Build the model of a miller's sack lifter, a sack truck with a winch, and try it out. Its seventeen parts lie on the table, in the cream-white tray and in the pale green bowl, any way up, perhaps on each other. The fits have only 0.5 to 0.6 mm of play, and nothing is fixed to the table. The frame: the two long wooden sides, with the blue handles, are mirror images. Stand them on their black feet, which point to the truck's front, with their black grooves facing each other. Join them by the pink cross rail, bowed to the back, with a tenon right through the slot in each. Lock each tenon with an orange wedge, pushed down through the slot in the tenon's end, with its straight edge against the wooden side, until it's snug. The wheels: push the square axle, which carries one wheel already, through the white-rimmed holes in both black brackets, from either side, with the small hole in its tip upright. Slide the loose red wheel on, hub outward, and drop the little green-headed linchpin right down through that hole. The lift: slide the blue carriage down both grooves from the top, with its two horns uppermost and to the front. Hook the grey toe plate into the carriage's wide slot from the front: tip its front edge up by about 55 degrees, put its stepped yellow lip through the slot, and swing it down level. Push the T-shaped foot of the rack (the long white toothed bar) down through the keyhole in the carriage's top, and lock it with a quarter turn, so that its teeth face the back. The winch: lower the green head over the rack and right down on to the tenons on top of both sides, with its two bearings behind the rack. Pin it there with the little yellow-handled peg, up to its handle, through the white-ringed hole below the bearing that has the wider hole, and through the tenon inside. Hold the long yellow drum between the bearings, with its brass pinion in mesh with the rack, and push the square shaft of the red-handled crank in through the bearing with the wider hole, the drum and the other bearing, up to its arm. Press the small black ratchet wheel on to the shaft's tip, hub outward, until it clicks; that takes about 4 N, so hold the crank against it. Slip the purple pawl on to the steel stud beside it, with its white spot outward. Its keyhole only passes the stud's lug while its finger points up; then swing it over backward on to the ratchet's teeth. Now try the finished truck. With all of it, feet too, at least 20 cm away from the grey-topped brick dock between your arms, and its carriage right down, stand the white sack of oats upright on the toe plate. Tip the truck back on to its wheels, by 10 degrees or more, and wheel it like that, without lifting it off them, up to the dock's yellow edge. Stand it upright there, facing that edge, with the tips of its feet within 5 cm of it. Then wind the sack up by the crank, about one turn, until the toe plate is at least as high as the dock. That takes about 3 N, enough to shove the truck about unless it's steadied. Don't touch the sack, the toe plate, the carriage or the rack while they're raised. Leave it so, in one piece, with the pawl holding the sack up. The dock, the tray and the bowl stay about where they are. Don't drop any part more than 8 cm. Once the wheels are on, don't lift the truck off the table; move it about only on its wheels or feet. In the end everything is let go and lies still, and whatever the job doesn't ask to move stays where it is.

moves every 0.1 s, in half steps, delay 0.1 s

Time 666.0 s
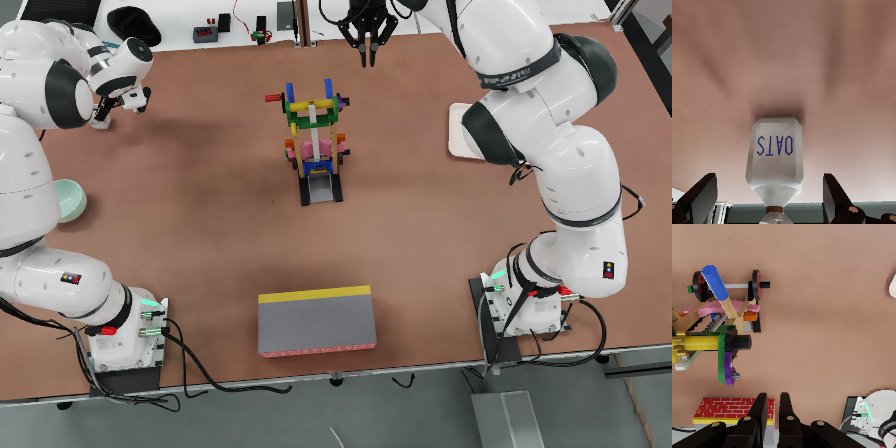C565 R517663425505593463599500513014e575616354 L307745465429571506493501400086e365625368

L476526498498498500500
L474530504
L475532510
L479534514
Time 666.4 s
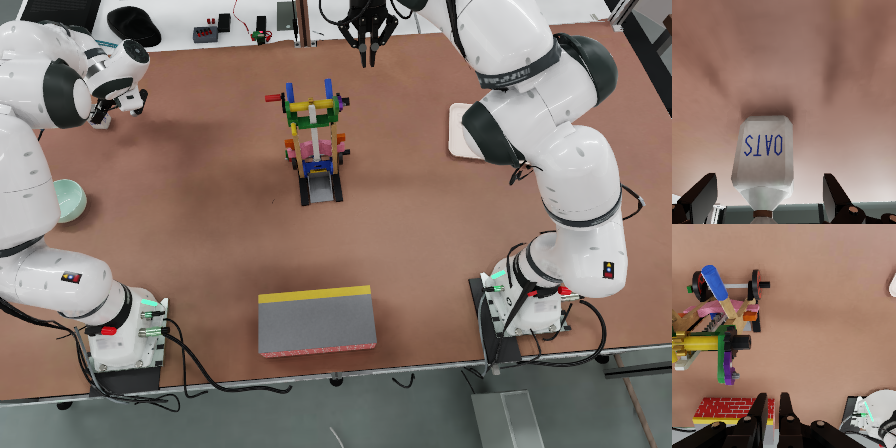C565 R517663425505593463599500513014e575616354 L304746463430571504494499400086e364625368

L482534516
L482532520
L482528522
L480528524
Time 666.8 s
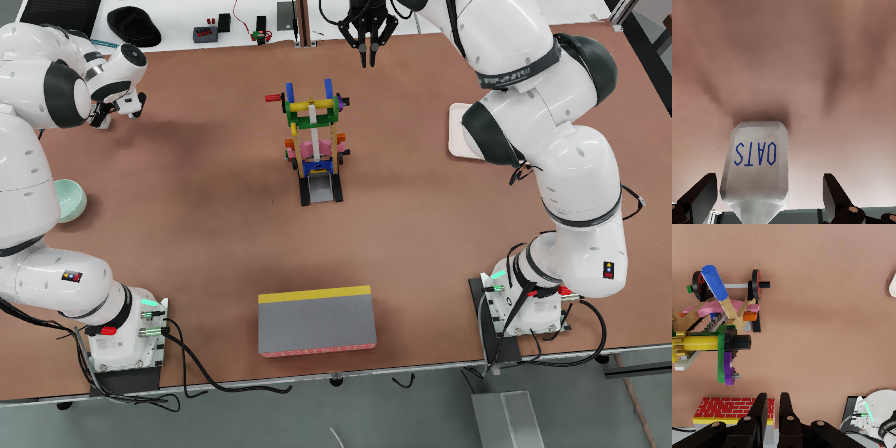C565 R517663425505593463599500513014e575616354 L302749462430572503495499400086e363627369

L480524526
L482520526
L486516527504502504500
L488514527504502504500
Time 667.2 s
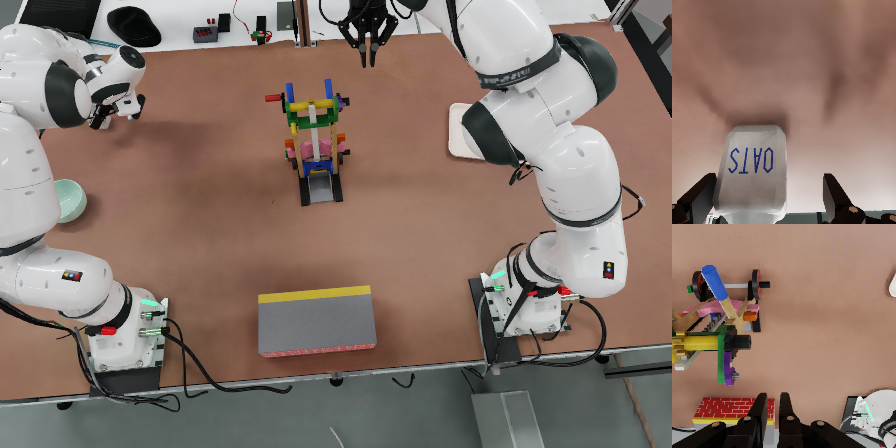C565 R517663425505593463599500513014e575616354 L300751462431572503495499400086e362628370

L490512527504502504500
L490512527504502504500
L490512523
L492510517
